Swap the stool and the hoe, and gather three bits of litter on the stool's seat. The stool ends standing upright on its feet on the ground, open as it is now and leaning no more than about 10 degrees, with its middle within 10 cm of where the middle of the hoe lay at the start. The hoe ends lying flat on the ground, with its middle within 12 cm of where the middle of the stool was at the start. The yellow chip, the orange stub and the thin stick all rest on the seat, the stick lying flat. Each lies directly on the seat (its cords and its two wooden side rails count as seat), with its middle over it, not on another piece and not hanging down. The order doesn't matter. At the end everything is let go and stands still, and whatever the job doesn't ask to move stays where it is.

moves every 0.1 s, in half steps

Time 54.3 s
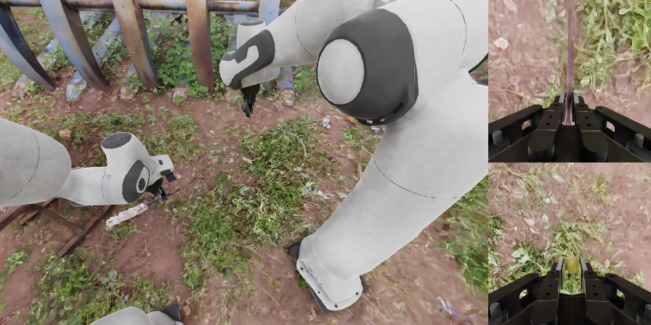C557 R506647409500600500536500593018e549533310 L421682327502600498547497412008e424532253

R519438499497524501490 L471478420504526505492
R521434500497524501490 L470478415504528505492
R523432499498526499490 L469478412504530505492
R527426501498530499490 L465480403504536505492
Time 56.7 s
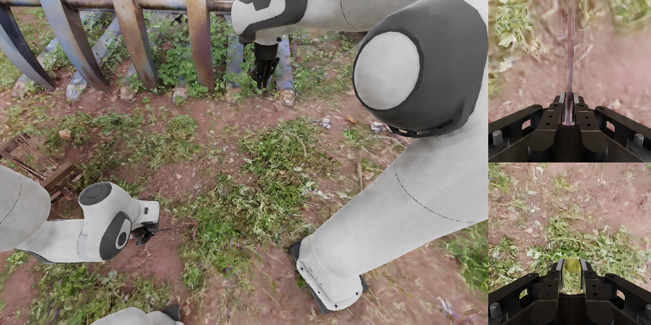C557 R517617412499600500574501567018e556529301 L413693299501600499516499401008e419532252

L501502507
L502502505
hold
hold
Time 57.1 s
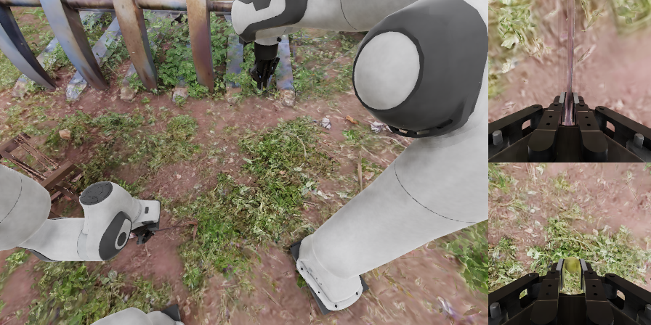C557 R517617412499600500574501567018e556529301 L413694299500600500516500401008e419532253

hold
hold
hold
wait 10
L498498499502500501534
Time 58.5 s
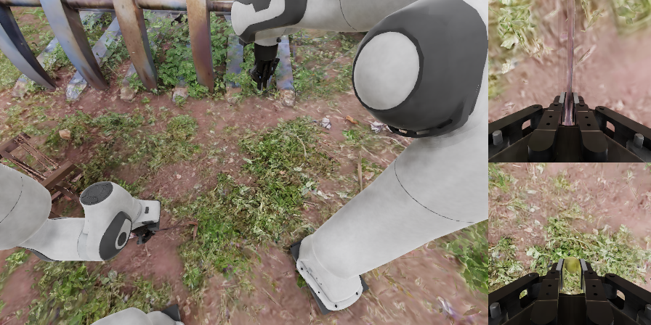C557 R517618412500600500574500567018e556529301 L413694299501600500516500401008e419532253

L498498499502500501534
L500498500500500500534
L502500497499500502523
L502500497497500501510
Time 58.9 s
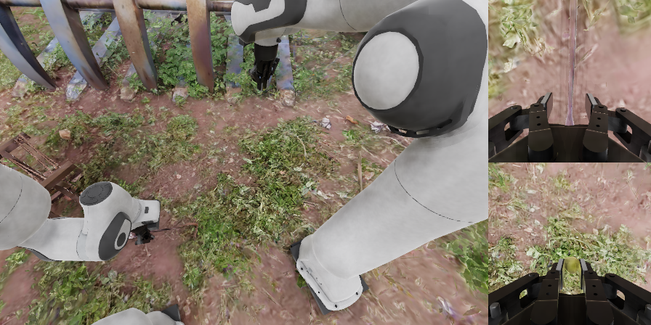C557 R517618412500600499574500567018e556529301 L413694300500600501516501401042e419533253

L502500497
L500500496
L500500496
L500500496
hold
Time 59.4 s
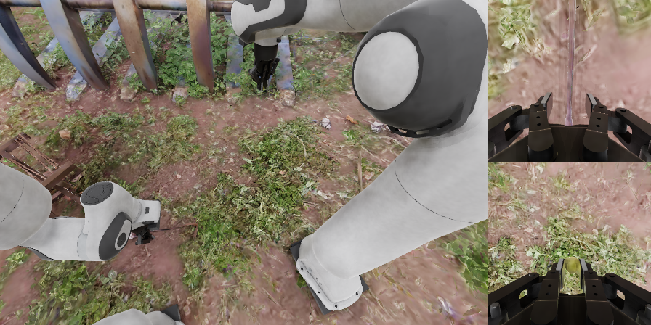C557 R517618412500600500574500567018e556529301 L413694300500600500516500401042e419532253

hold
hold
L499468502
L499436502
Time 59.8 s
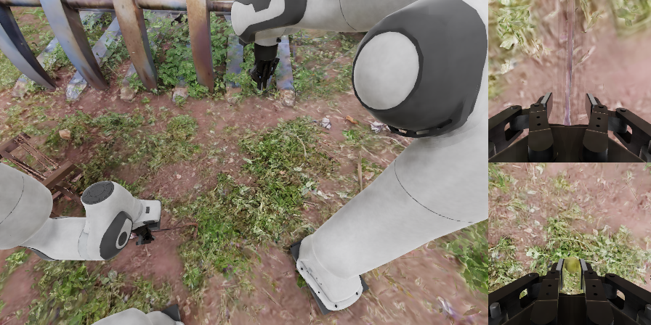C557 R517618412500600500574500567018e556529301 L414693300501600499517499401042e421532251

L487390502502498501500
L470354497503498504500
L449332490503490506500e662464306
L452366487505492507500
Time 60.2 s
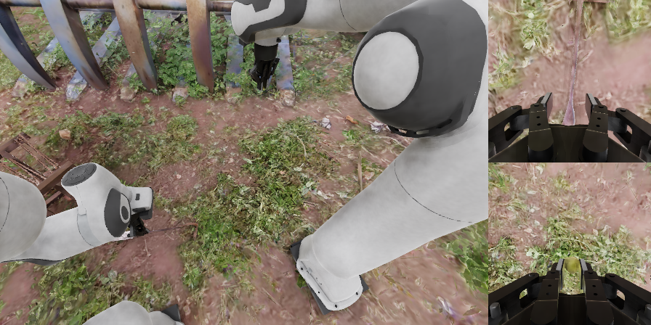C557 R517618412500600500574500567018e556529301 L412676301503600497521497402042e434526234

L449368490507488508500
L446372491506484506505
L439366491503478502505
L429354500504474500508
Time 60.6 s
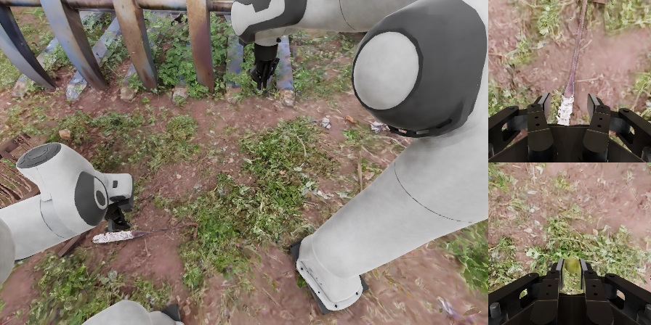C557 R517618412500600500574500567018e556529301 L405657301500600498530498405047e449527216

L428346506504472500500
L421350511504470500505
L414356512502470501500
L397370516501470503500
